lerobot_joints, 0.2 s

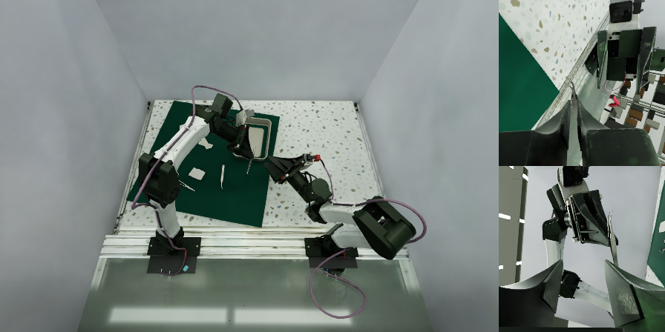R joints 38 75 12 77 -4 98, 248 -55 251, 73 64 24, 11 24 -97, 54. L joints -26 108 101 -61 52 -10, 287 12 226, -14 -80 -58, -39 -49 78, 8. Camera -167 14 962, 49 0 -87, 1 -100 0
{"right_j1.pos": 37.8, "right_j2.pos": 74.5, "right_j3.pos": 11.7, "right_j4.pos": 77.4, "right_j5.pos": -4.4, "right_j6.pos": 97.6, "right_grip.pos": 62, "left_j1.pos": -26.0, "left_j2.pos": 107.9, "left_j3.pos": 101.0, "left_j4.pos": -60.9, "left_j5.pos": 52.4, "left_j6.pos": -9.8, "left_grip.pos": 9}

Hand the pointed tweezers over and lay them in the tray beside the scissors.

{"right_j1.pos": 40.7, "right_j2.pos": 76.0, "right_j3.pos": 14.9, "right_j4.pos": 78.1, "right_j5.pos": -0.8, "right_j6.pos": 97.8, "right_grip.pos": 63, "left_j1.pos": -24.0, "left_j2.pos": 103.3, "left_j3.pos": 98.2, "left_j4.pos": -53.7, "left_j5.pos": 59.8, "left_j6.pos": -20.2, "left_grip.pos": 0}
